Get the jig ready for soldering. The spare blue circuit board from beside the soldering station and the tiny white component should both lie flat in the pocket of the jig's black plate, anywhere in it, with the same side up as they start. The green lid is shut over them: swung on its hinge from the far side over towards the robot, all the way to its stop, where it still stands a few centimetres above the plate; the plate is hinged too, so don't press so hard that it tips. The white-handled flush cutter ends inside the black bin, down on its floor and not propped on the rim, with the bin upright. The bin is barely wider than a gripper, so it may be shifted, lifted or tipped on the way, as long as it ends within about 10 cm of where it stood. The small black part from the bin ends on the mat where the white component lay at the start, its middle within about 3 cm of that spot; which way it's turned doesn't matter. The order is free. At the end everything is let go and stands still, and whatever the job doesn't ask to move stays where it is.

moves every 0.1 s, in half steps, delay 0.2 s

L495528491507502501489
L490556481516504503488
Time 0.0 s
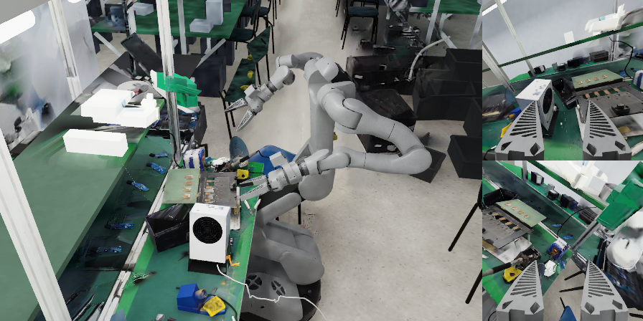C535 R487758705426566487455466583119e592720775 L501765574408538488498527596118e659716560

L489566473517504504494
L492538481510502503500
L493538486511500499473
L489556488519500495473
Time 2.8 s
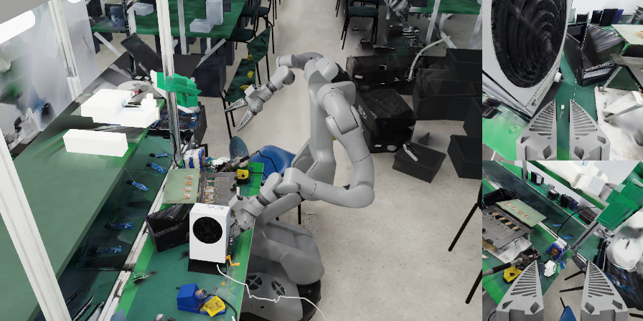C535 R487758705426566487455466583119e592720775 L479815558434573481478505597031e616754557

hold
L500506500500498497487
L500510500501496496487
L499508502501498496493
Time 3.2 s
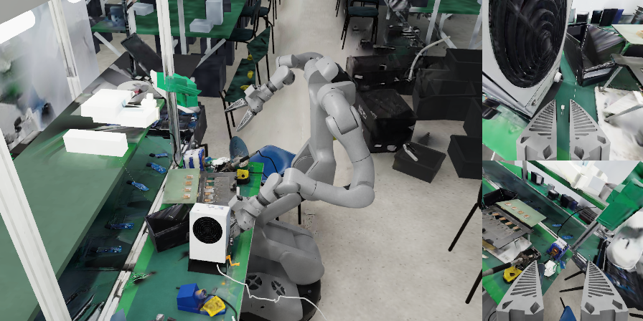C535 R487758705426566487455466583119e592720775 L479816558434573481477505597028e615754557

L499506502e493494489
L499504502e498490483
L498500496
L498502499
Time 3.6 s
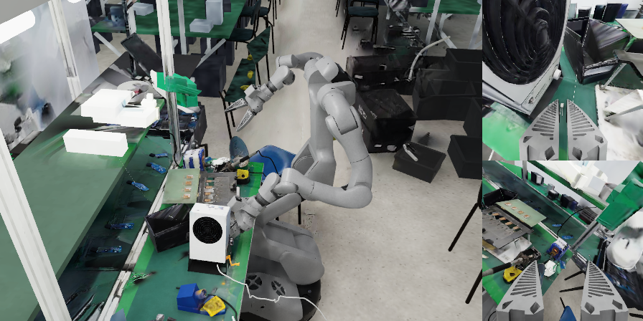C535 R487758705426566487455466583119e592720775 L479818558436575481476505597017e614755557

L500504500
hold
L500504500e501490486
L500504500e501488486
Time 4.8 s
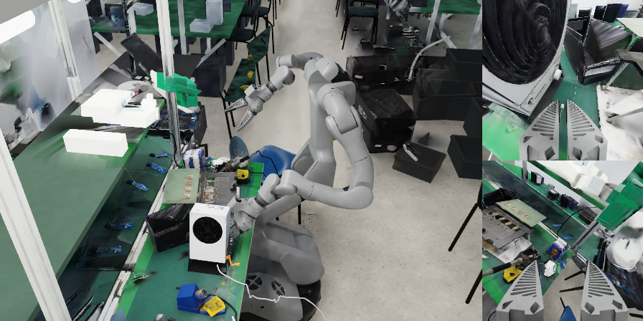C535 R487758705426566487455466583119e592720775 L479818558436574480476505597017e613753554

hold
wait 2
L501500498500500503500
L501500498
L500502500
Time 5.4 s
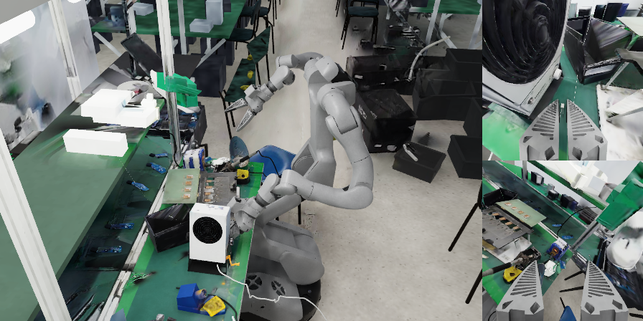C535 R487758705426566487455466583119e592720775 L479819558436574480476505597017e613752554

hold
hold
L500500500500500500483
L500500500500500500483
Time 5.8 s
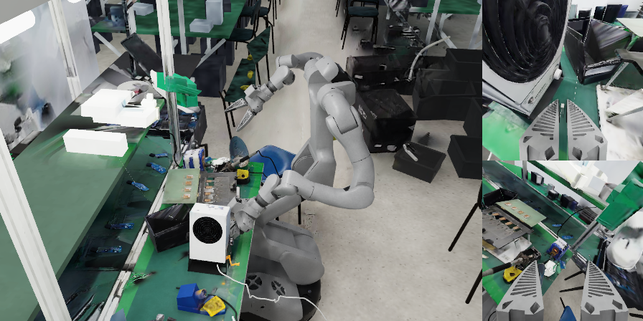C535 R487758705426566487455466583119e592720775 L479819558436574480476505597017e614752553

L500500497500500500495
L500500500500500500495
L500500500500500500495
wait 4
L507460514492508504495
L513422529482516509495
L522420539475522511495
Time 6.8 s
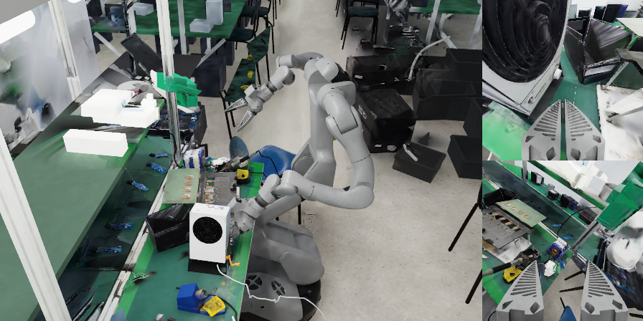C535 R487758705426566487455466583119e592720775 L479817559435574481477506597006e614751553

L528438544474524510495
L529450550475526511495
L525454552475528511495
L527454556477530509495
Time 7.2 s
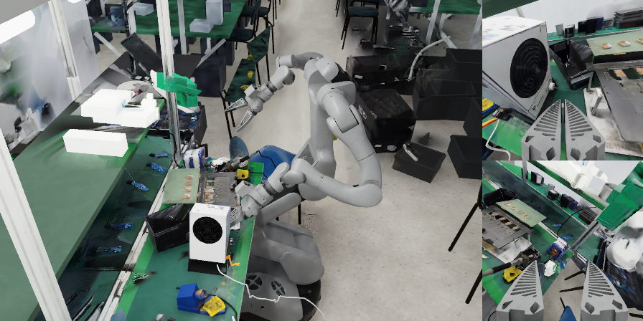C535 R487758705426566487455466583119e592720775 L482802565427565479490521597006e619745548

L526452560478532511495
L520454563491536505495
L515456567498538499495
L506468559510532490495
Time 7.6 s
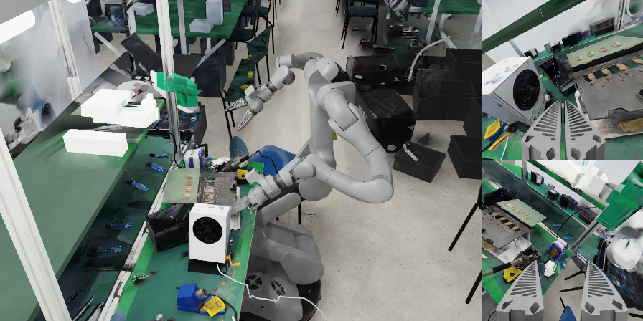C535 R487758705426566487455466583119e592720775 L485791575418555486508536593006e623732539

L495480553521528484495
L485486547519526480495
L478488546516526480495
L468486549511528480495
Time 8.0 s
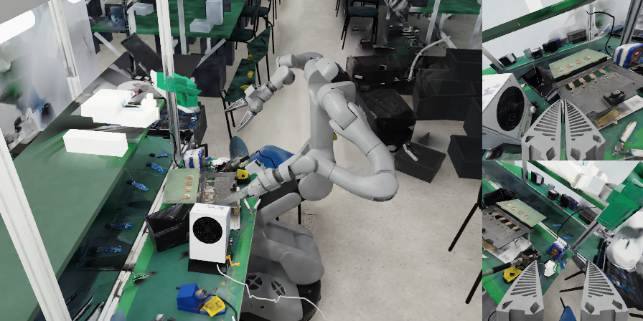C535 R487758705426566487455466583119e592720775 L486785587422562510532525591006e621722533

L466492555508530481495
L462498549504526485495
L463502539502522488495e401450476
L471506523501514493495e433464487
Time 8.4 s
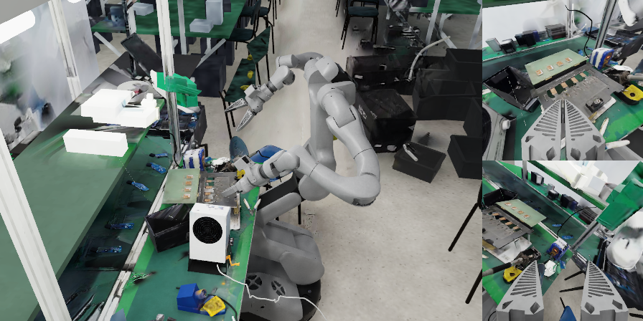C535 R487758705426566487455466583119e592720775 L482786599437571531553509584006e605719527

L472504506500508500495
L486510504
L492508501
L496504502500500500514
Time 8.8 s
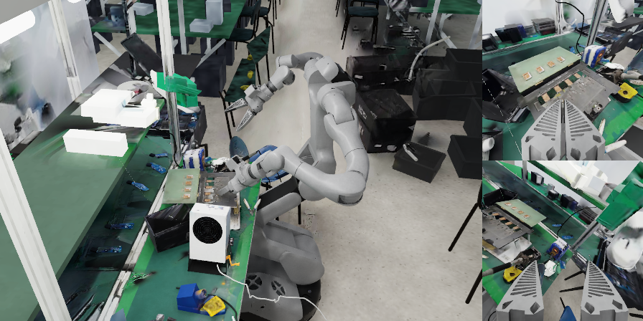C535 R487758705426566487455466583119e592720775 L478790604445574538561505579006e592714525

L499500502500500500513e500510503
L498498499500500500511e503510503
hold
hold
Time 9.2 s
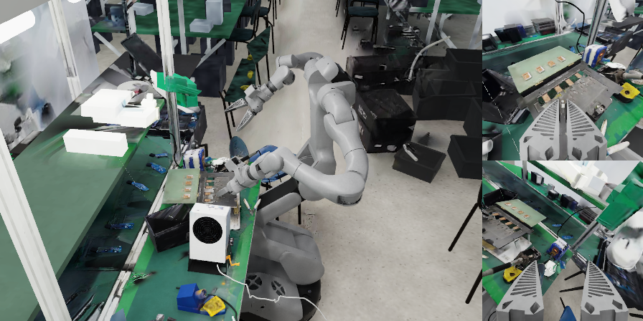C535 R487758705426566487455466583119e592720775 L477791604445574538561506579016e592714525

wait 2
L500464500
L502430501
L499452502
L497486500
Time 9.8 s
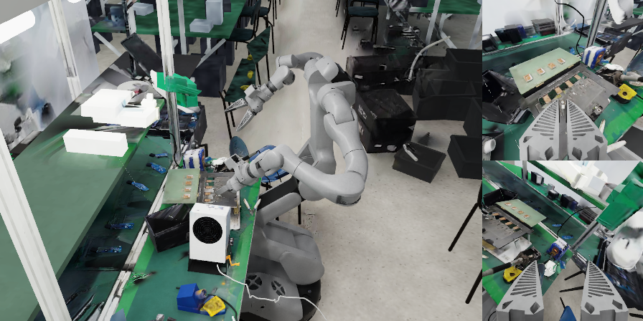C535 R487758705426566487455466583119e592720775 L477786604445574538561505579016e592714525

hold
L503502503
L503502503
L503502503
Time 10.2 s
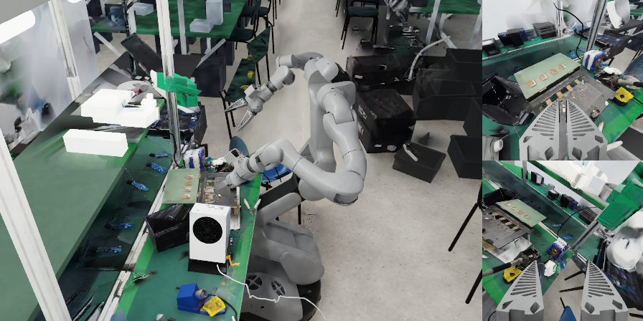C535 R487758705426566487455466583119e592720775 L477781604444574538561506579016e591713525

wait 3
L526490506495512493500
L552480509490526487500
L555476506486532486500
L550478505483530486500
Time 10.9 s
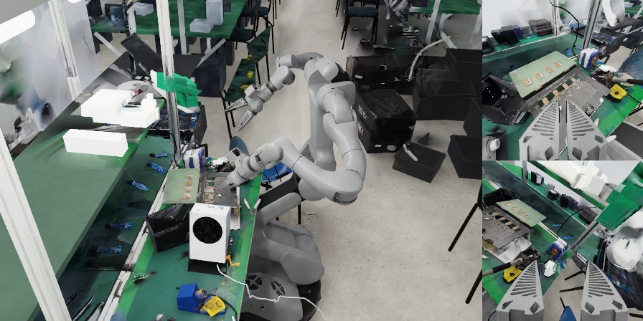C535 R487758705426566487455466583119e592720775 L481781606450577540566504575016e590710524

L546482507483530489500
L535476505484532494500
L532484508484532494500
L530488514484532494500e443500503
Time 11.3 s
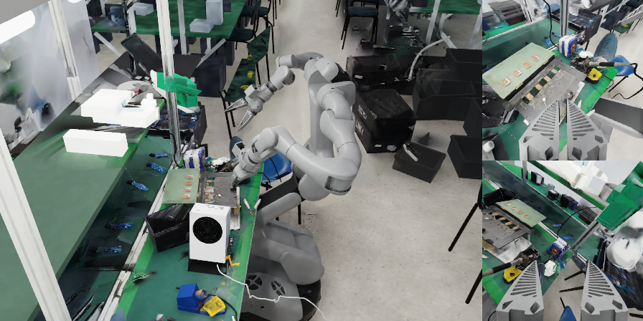C535 R487758705426566487455466583119e592720775 L494780609470586542582501557016e582697523

L522492523486534499500
L520500529487534500500
L520514532487534500505
L518524535489534501505
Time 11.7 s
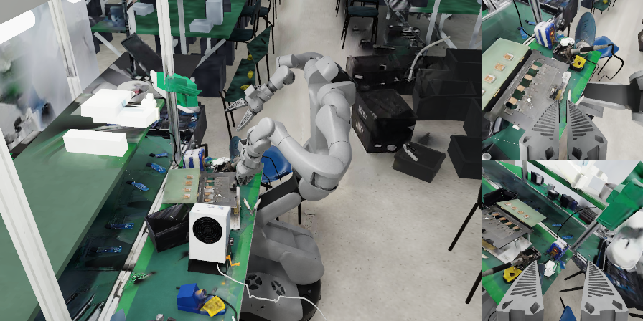C535 R487758705426566487455466583119e592720775 L503782612485592537593501536016e571696524

L518528535489536501500
L518532535487536503500
L516532528489536504500
L517534524490538502500
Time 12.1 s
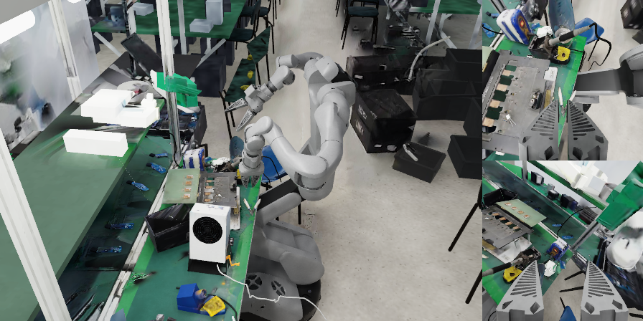C535 R487758705426566487455466583119e592720775 L509791618496595530599501512020e558698527

L515538513489538504500
L512540505489536504500
L511542496490530502500e468486517
L508538494492524504500e474484512
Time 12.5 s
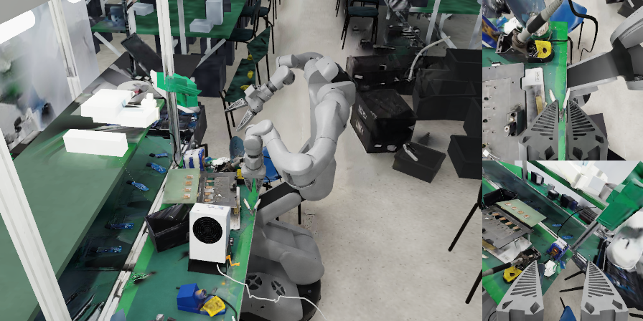C535 R487758705426566487455466583119e592720775 L515800621502598522599501486020e548698532

L491528492495520506500
L494520495496514505500
L500520497497508503500
L500520500
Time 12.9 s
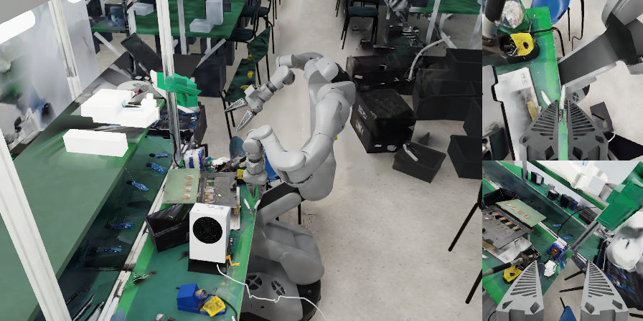C535 R487758705426566487455466583119e592720775 L517808620504599516595501470020e543697535

L498520499500504500500e491494505
L500518500e489490507
L489506501
L494508501499502502500
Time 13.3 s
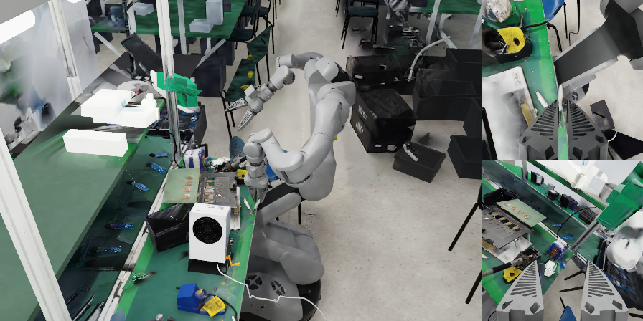C535 R487758705426566487455466583119e592720775 L518813620504599515594501467020e542698535

L498510499
L496510499
L496510499500502500500
L497508500
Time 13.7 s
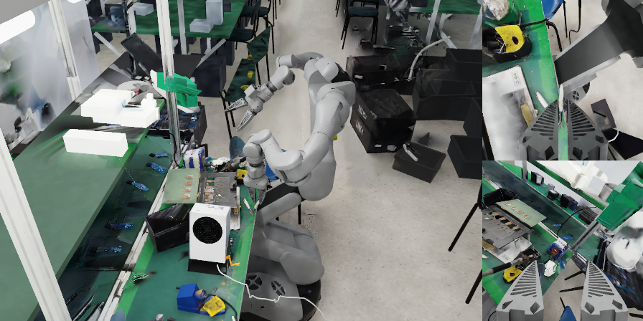C535 R487758705426566487455466583119e592720775 L518814620504599514594501466020e540697536

L500504500
hold
hold
hold
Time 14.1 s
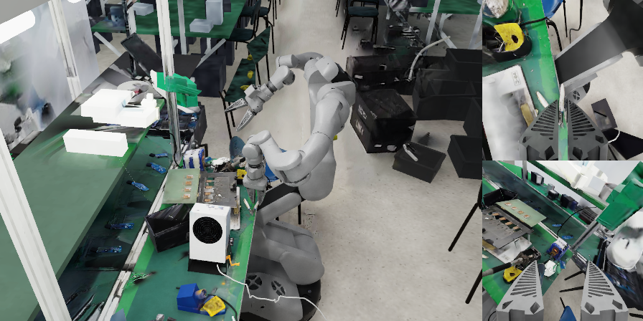C535 R487758705426566487455466583119e592720775 L517815620504599514594501466020e540698536

R497500500500500500460
R494500501500500500460
R494500501500500500464
R493500499500500500488e507468511
R493498499500500500495e508464512
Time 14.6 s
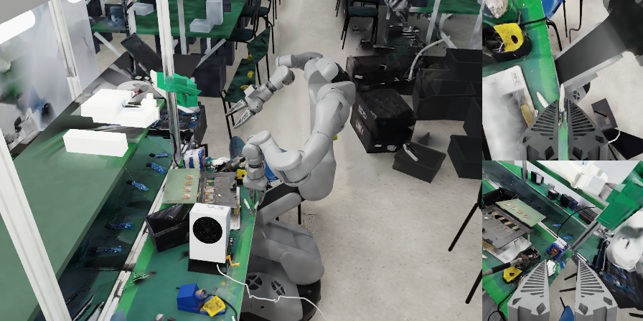C535 R487758705426566487455466583071e592720776 L517815620504599514594501465020e540698536

R505510497
R503506500
hold
hold
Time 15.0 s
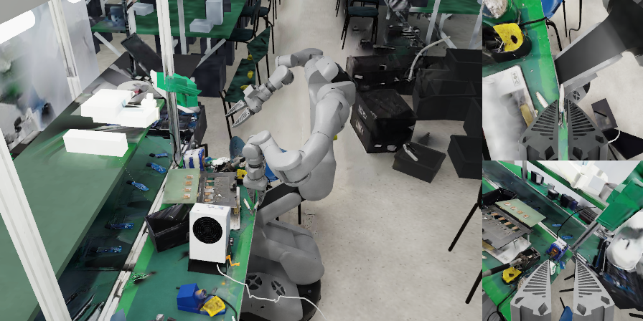C535 R486758705426566487455466583062e592716777 L518815620504599514594501465020e540698536

R494500501e504504498
R483500502494502501500e504508498
R468498505489504501500e507514495
R452498508485508503500e508518494
R436498512481508505500e505522491
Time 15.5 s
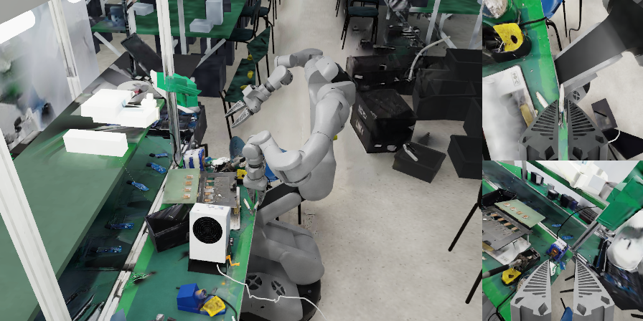C535 R484758705426566486456468584062e592716777 L518815620504599514594501465020e540698536

R425498516478508505500e506528489
R418500524475508505500e503532487
R412502529475508508500e501534486
R411510536476506507500e500536484
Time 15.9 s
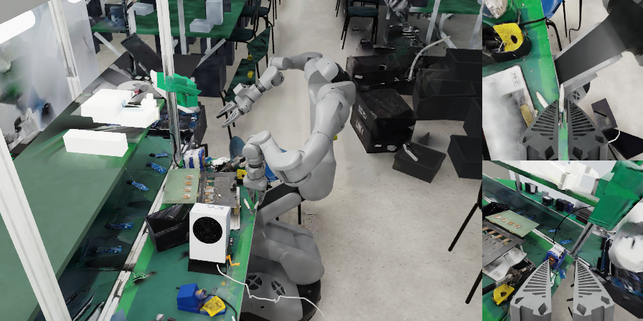C535 R471759707424562480460480589062e593721775 L518815620504599514594501465020e540698536

R413516540479504506500e494538482
R418522544481502508500e492540481
R426534540484498507500e494540479
R438548537488494505500e492540478
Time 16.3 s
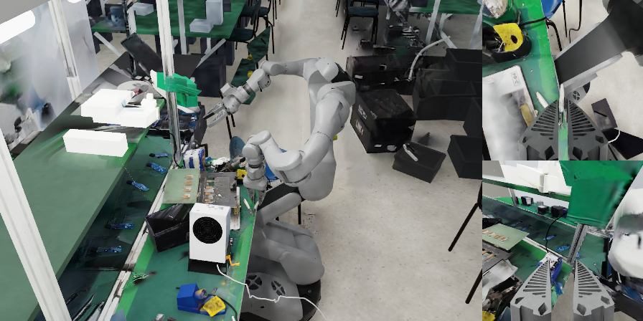C535 R454764714421556473463492593062e593728772 L518815620504599514594501465020e540698536

R451560532492492504500e489540478
R465572523496488502500e488538477
R481580513498484499500e486536476
R496588505499482494500e485534477
